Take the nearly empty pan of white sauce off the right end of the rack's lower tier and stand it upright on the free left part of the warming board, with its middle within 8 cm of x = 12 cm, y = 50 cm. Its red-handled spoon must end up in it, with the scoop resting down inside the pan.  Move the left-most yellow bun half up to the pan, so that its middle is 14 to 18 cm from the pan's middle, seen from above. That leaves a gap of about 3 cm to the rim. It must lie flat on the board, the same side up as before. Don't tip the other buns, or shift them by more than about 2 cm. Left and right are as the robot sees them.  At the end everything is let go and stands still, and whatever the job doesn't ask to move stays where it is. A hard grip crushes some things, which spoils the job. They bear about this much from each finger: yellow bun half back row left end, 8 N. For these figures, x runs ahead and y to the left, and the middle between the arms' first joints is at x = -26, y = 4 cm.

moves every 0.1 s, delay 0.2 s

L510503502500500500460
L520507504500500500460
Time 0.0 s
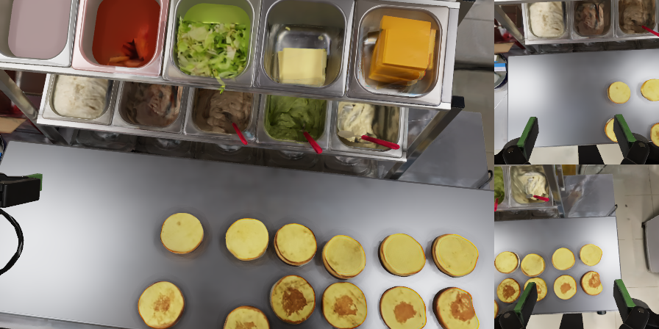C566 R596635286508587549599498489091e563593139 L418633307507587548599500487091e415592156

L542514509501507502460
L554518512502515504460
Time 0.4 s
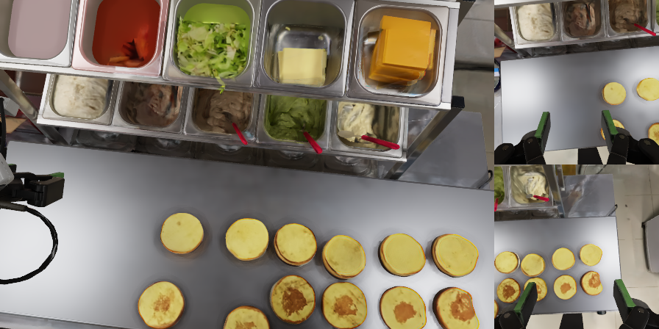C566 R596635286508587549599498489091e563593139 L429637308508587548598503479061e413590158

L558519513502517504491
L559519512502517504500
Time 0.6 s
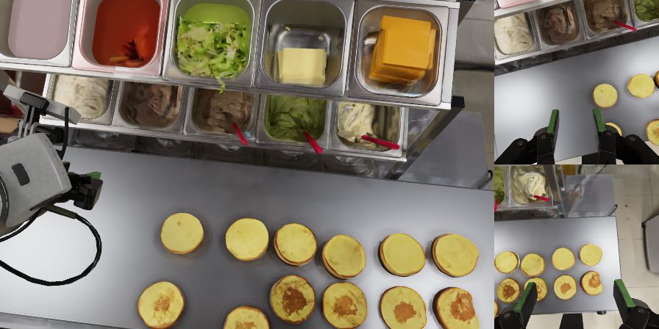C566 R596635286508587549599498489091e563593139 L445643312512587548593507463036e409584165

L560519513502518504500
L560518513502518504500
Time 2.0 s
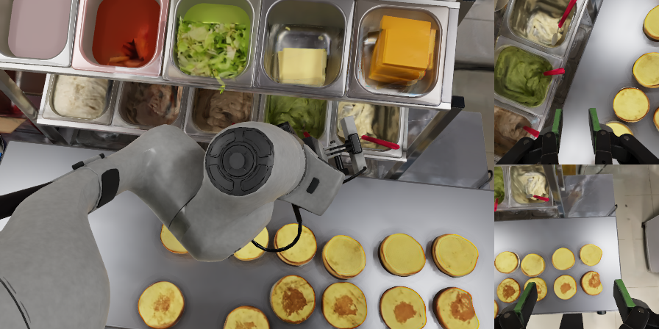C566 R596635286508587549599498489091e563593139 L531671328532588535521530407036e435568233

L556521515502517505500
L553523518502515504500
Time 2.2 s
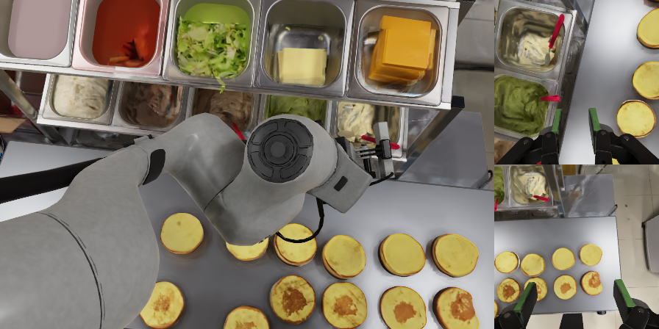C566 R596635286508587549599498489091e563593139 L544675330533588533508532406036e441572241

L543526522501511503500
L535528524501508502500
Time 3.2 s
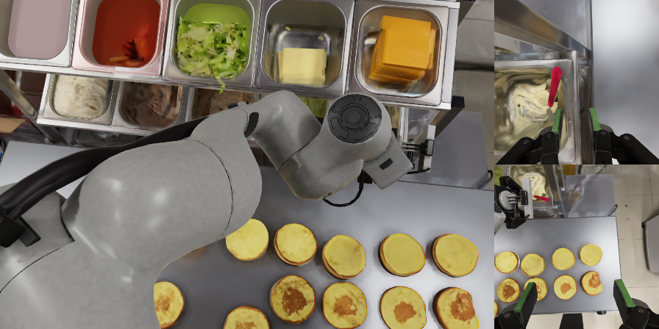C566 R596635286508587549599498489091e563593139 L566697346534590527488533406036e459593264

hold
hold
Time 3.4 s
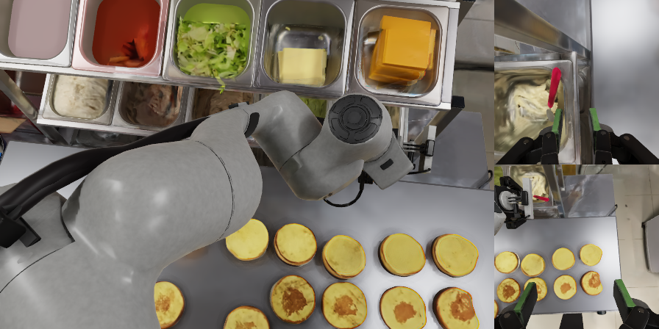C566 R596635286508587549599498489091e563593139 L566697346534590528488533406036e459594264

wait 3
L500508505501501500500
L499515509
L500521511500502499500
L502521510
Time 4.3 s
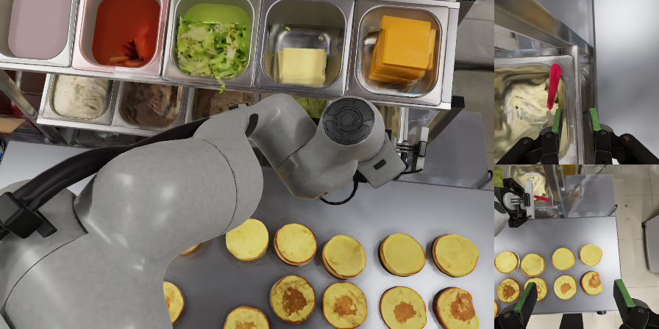C566 R596635286508587549599498489091e563593139 L565703349535590528487534407036e460597267

L502517504498500500500
L502514502
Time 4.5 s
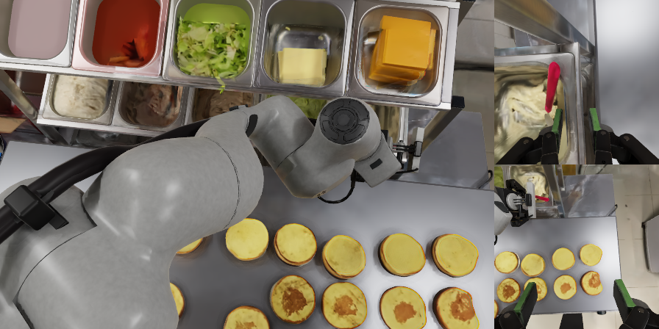C566 R596635286508587549599498489091e563593139 L565708350535590527487533407036e461601269

L501509497
L502505494
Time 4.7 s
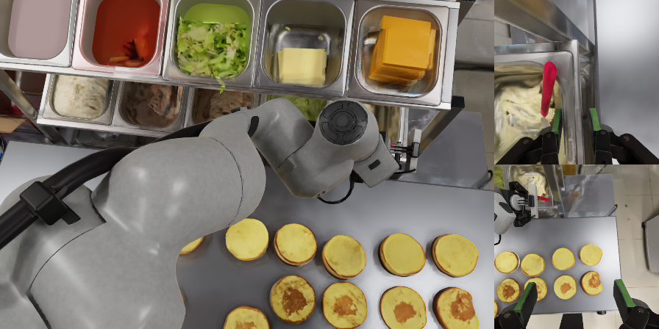C566 R596635286508587549599498489091e563593139 L565711351534590526487532406036e462602270

L502502494
L501502494
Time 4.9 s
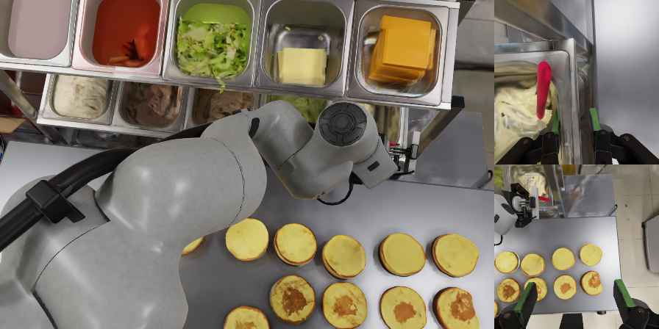C566 R596635286508587549599498489091e563593139 L566712350535590526487532406036e462603270

L501501494
L501500493
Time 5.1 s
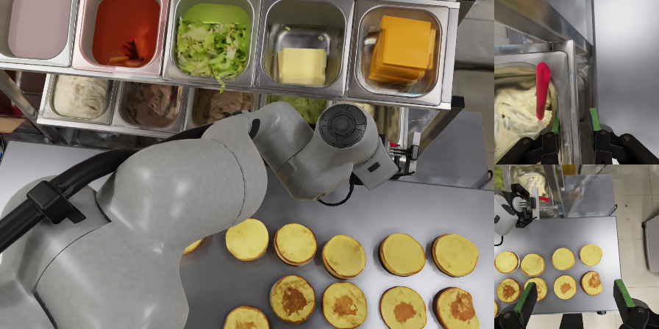C566 R596635286508587549599498489091e563593139 L566712350535590527487533406036e462603270

L501499493
L501498492
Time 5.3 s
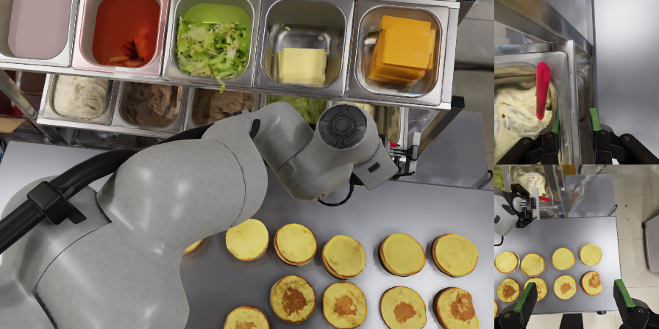C566 R596635286508587549599498489091e563593139 L566711350535590527487533406036e462603270

L501498493
L500499493
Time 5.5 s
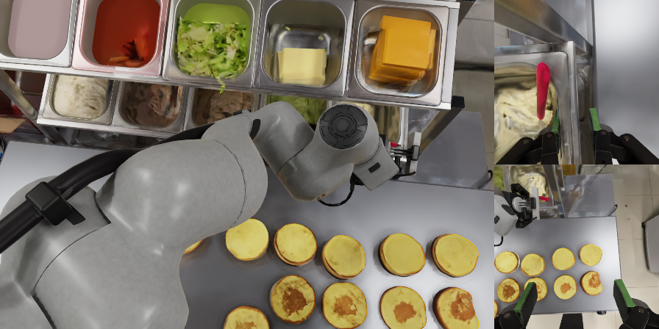C566 R596635286508587549599498489091e563593139 L566711350535590527487533406036e462602270

L500499493
L500499493
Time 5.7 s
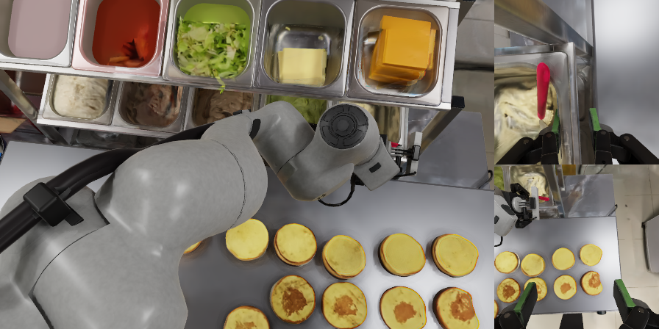C566 R596635286508587549599498489091e563593139 L566710350535590527487533406036e462602270

L500498493
L500498493
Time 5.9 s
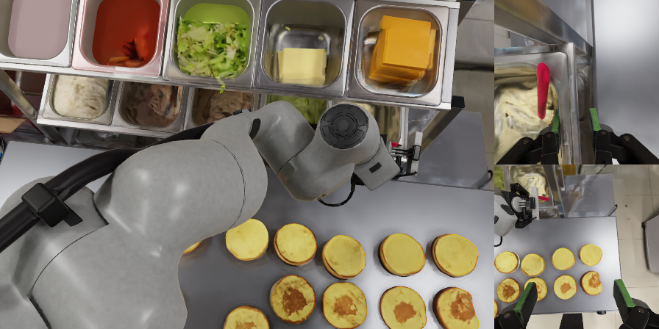C566 R596635286508587549599498489091e563593139 L566710350535590527487533407036e462602269

L500498492500500501500
L500498492
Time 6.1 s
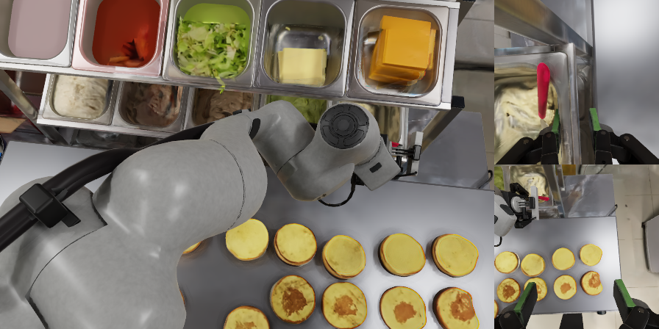C566 R596635286508587549599498489091e563593139 L566709349535590527487533407036e462601269

L501498492
L501499492
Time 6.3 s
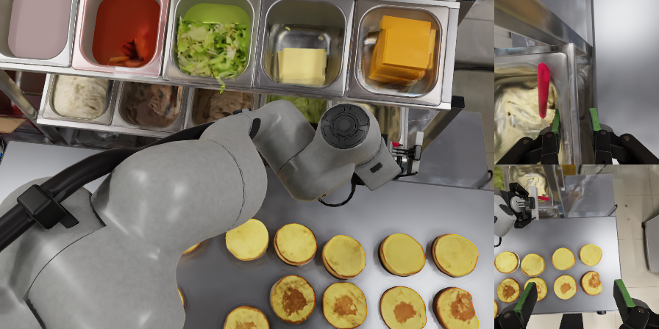C566 R596635286508587549599498489091e563593139 L566709349535590528487534407036e462601269

L501499492
L501498492
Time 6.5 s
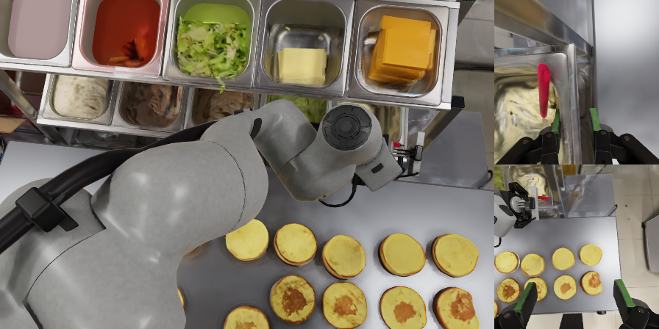C566 R596635286508587549599498489091e563593139 L566708349534590528487534407036e462600268

L500498491
L500498491500501500500
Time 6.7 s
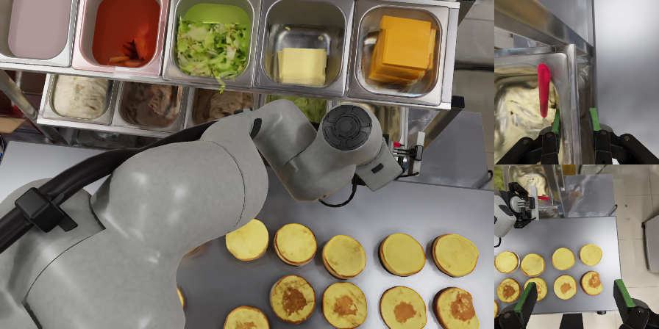C566 R596635286508587549599498489091e563593139 L566707349534590528487534407036e462600268

L500498491
L501498491
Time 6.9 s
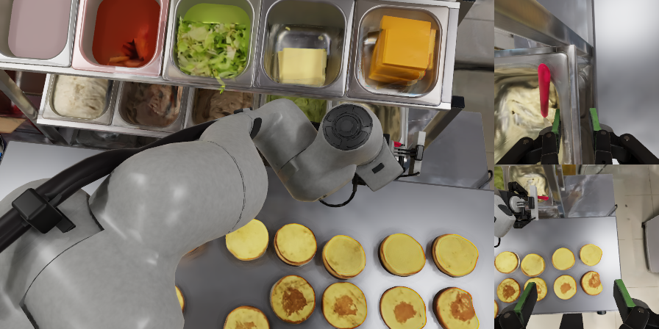C566 R596635286508587549599498489091e563593139 L566707349534589529487535407036e461599268

L501499491
L501499491
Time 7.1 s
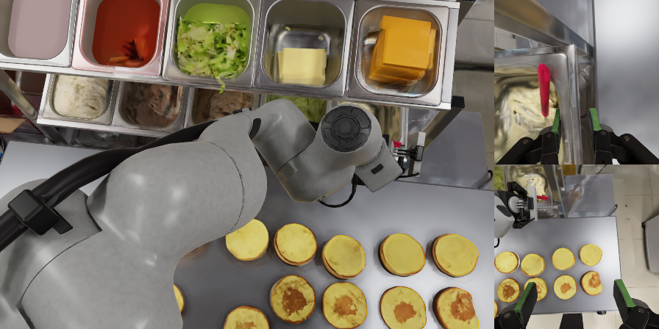C566 R596635286508587549599498489091e563593139 L566706349535589529487535407036e461599267

L501498490
L501498490
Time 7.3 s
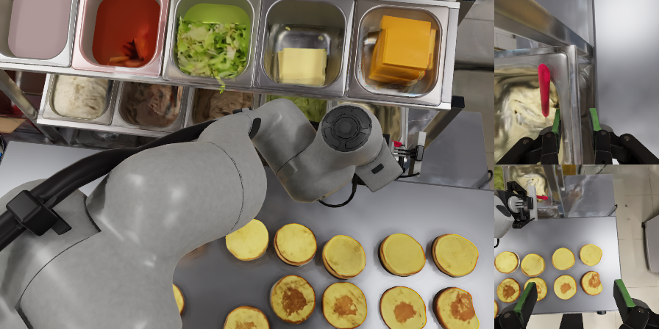C566 R596635286508587549599498489091e563593139 L565706349535589529487535407036e461599267

L501499490
L501501491
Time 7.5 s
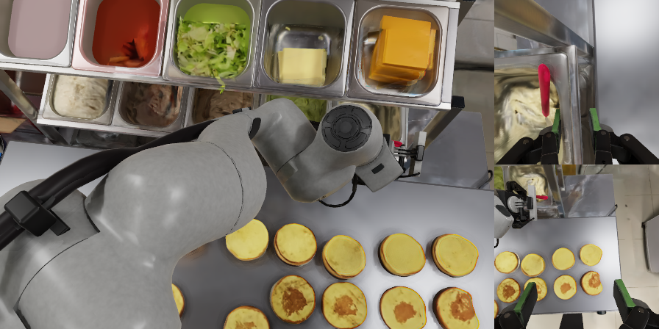C566 R596635286508587549599498489091e563593139 L565705349535589529487535407036e461598267

L501501491
L501501491
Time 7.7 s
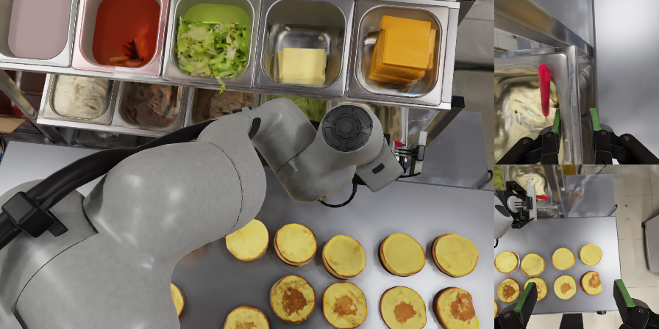C566 R596635286508587549599498489091e563593139 L565705349535589529487535407036e461598267

L501501491
L501501491
L501501491
L501501491
L501501491
L501501491
L501501491
L501501491
L501501491
L500500494498500500464
L499498497498500500464
L499498499498501500468
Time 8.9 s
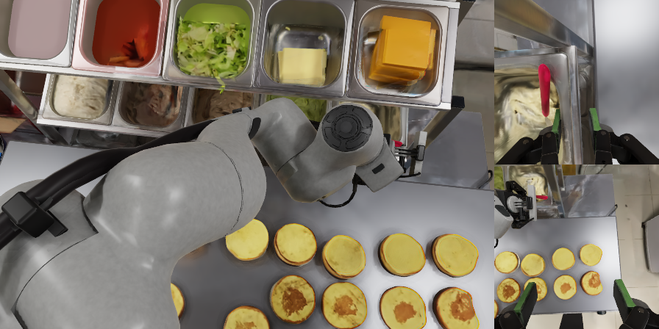C566 R596635286508587549599498489091e563593139 L565704349535589529487536407032e461598267

L500499498498501501478
L502498498498501501484
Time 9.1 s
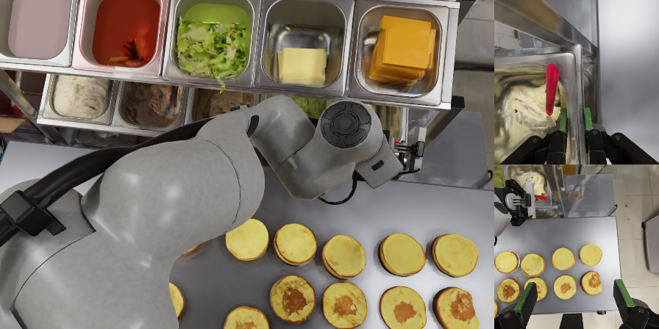C566 R596635286508587549599498489091e563593139 L565703350535589529488536407016e460598267

L503495500499501500484
L503491499499501500484
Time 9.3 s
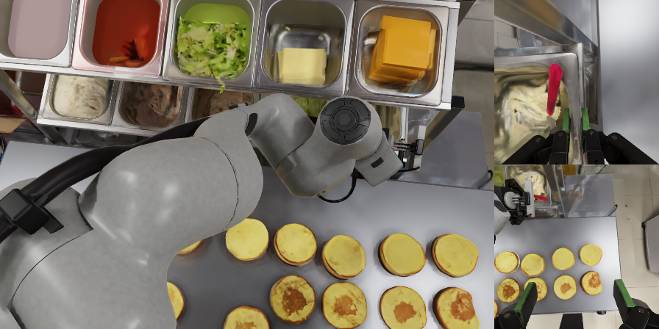C566 R596635286508587549599498489091e563593139 L565703350535589529487535407016e460598267

L501488498
L499481495
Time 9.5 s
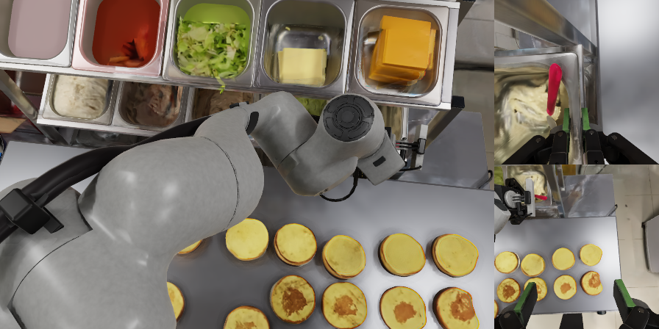C566 R596635286508587549599498489091e563593139 L565702350534590528487534407016e460598267

L499477492
L498477490
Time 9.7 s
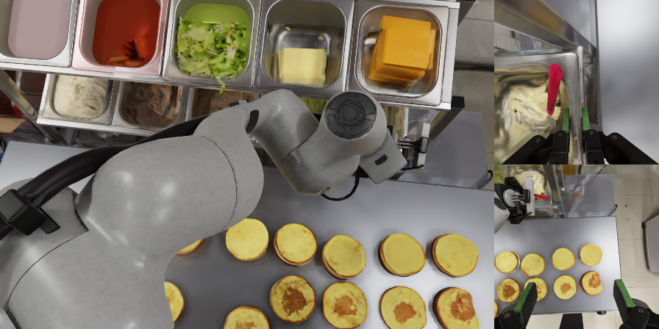C566 R596635286508587549599498489091e563593139 L565699350534590528487534407016e459596266

L498478491
L498479491
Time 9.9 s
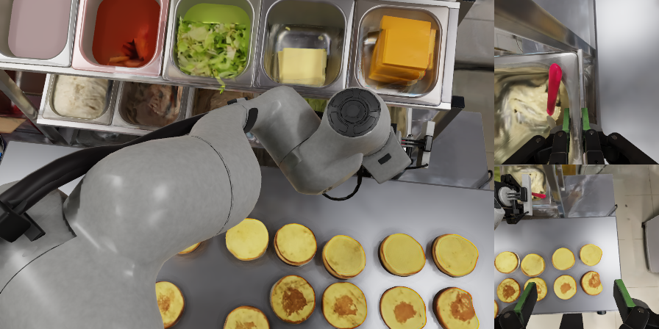C566 R596635286508587549599498489091e563593139 L565696348534590528486534407016e458594265

L498478490
L497481484497500500490
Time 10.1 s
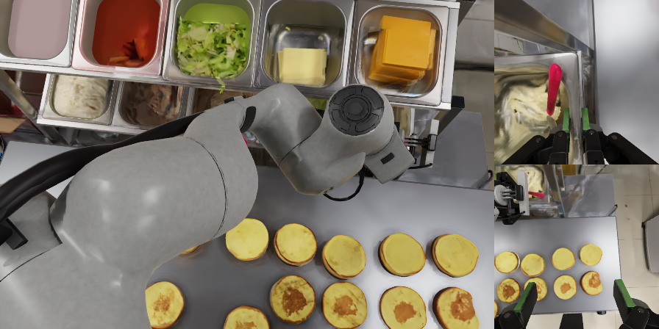C566 R596635286508587549599498489091e563593139 L565690346534590528487534407016e457591262

L497483481495500500490
L496489476493500500490
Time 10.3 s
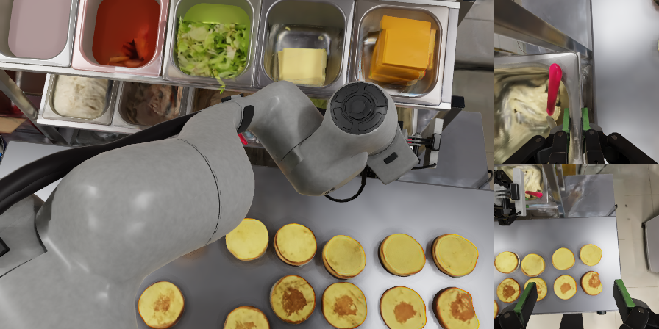C566 R596635286508587549599498489091e563593139 L564686343534590527487533406016e455588260

L496492473492501500490
L495495467491501501490
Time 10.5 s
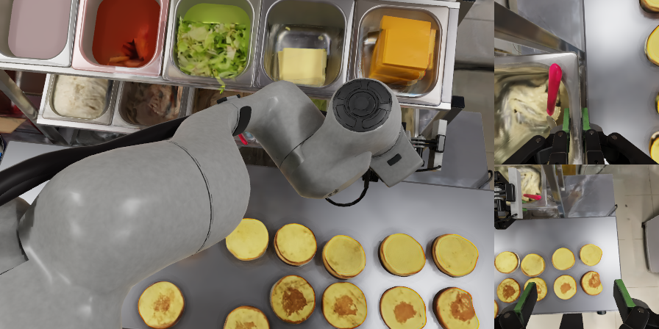C566 R596635286508587549599498489091e563593139 L564685340534591524487529405016e454586259

L495495465491501501490
L495495462492500501490
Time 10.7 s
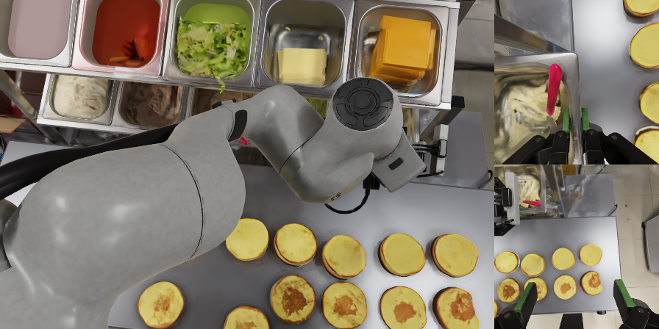C566 R596635286508587549599498489091e563593139 L563684334533593518487524404016e452584257

L494497460492500500490
L493498456495500500490
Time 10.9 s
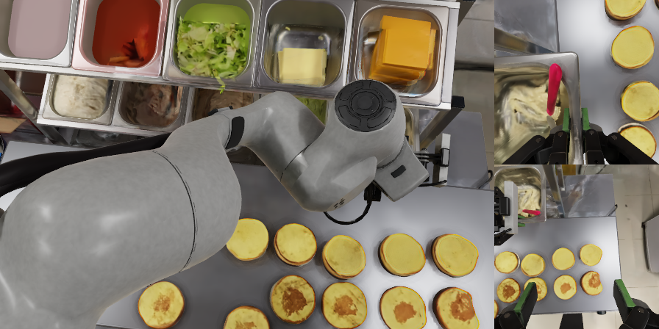C566 R596635286508587549599498489091e563593139 L562683324532594511486516402016e450581254

L492498453496501500490
L484499453
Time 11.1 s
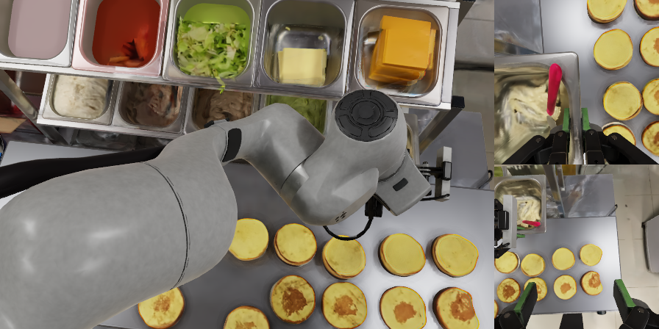C566 R596635286508587549599498489091e563593139 L560684315531595506486511402016e448579251

L477500456498500499490
L458502471
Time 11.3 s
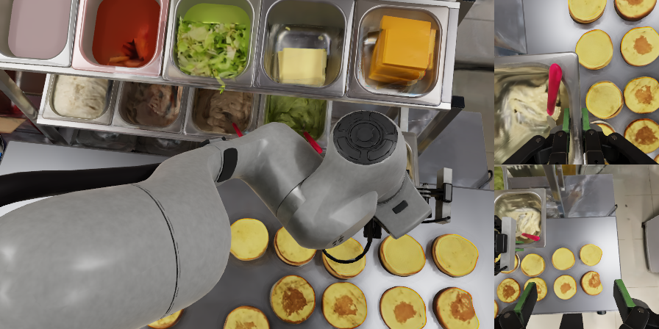C566 R596635286508587549599498489091e563593139 L558683305531595504486509401016e446575245

L448503482
L439503495
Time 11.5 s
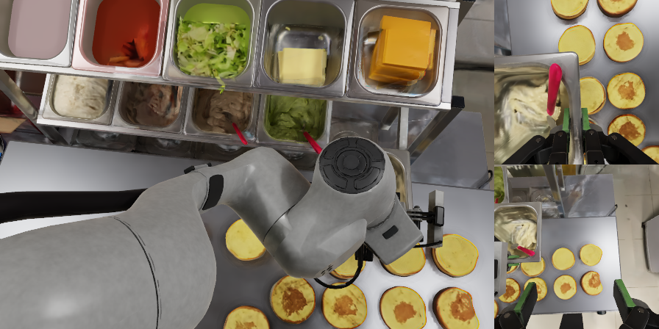C566 R596635286508587549599498489091e563593139 L551684298531595503486508401016e442572238

L439504497
L440503498499500499490
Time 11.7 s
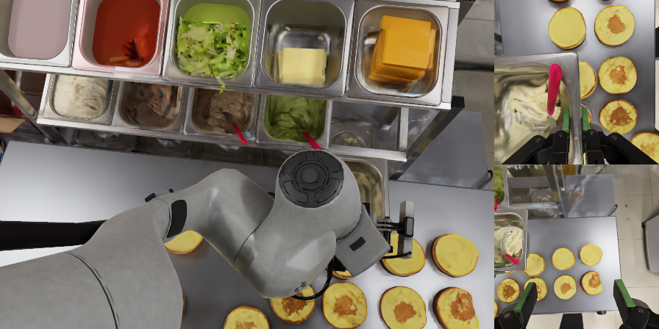C566 R596635286508587549599498489091e563593139 L538685297531595504487508401016e437568231

L439503499
L439503499
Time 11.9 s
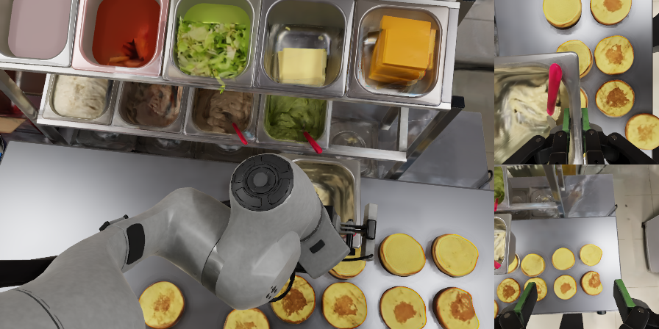C566 R596635286508587549599498489091e563593139 L525687296531595503487508401016e433567223

L440503500
L439504499
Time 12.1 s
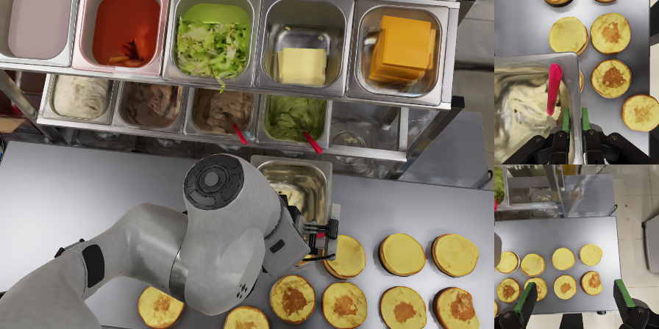C566 R596635286508587549599498489091e563593139 L515687296531595503487507401016e430566218

L439504499
L439504499501500498490
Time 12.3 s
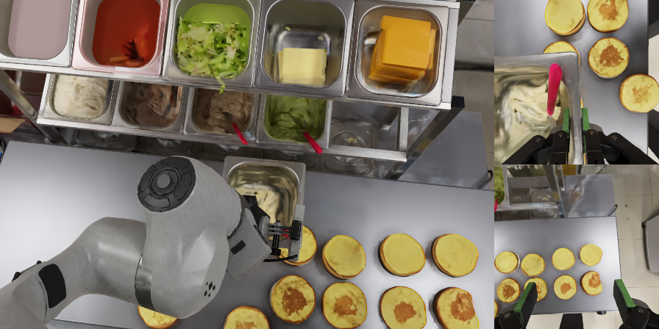C566 R596635286508587549599498489091e563593139 L499689296531595503487507401016e426566210

L440504500
L440503500
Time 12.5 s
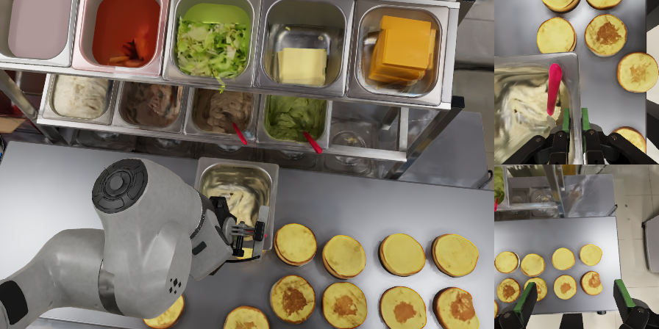C566 R596635286508587549599498489091e563593139 L486690296532595503488507401016e422566205

L439503500
L438503500
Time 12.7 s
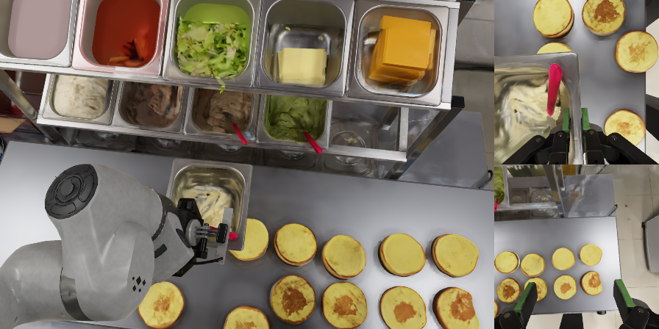C566 R596635286508587549599498489091e563593139 L477691296532595504488508401016e420566201

L438504500
L438504500
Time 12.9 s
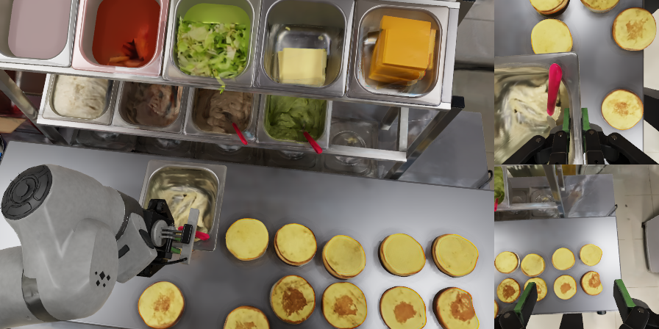C566 R596635286508587549599498489091e563593139 L464692295533594504488508401016e417567197

L439503501
L438503500
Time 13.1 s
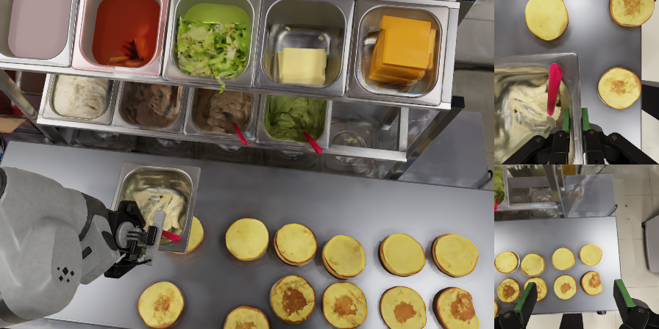C566 R596635286508587549599498489091e563593139 L448694295533594504488508401016e416568194

L439504500500500499490
L442506501
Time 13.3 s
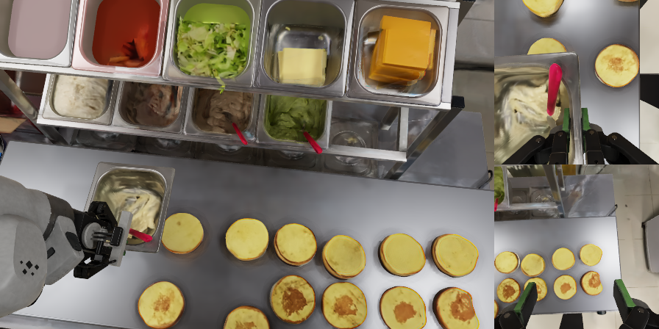C566 R596635286508587549599498489091e563593139 L435695295533594504488508401016e416568193

L445508502
L454510503
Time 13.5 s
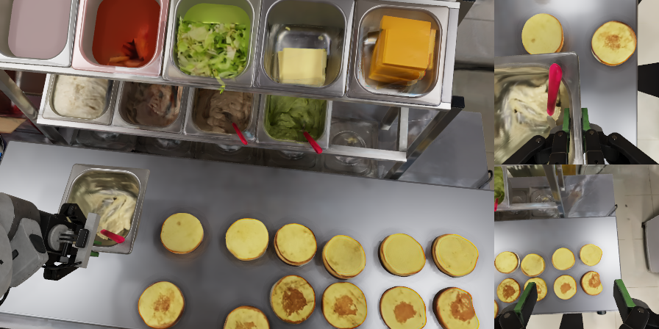C566 R596635286508587549599498489091e563593139 L422696294533594504489508401016e416568195

L460512502e499495526
L470514501e498495527
